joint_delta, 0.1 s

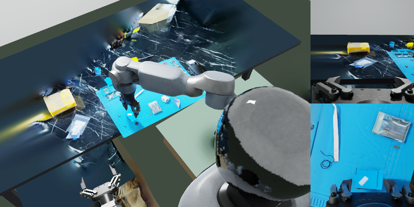R joints 10 82 -42 44 155 22 86, 620 -63 23, 0 -2 -100, -98 -20 0, 62. L joints 98 -82 -35 -129 -9 15 6, 418 207 113, 95 -14 -28, -14 -99 2, 103. Camera -57 269 1128, 48 -33 -81, -56 -83 0

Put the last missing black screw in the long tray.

R529485476527532516515501
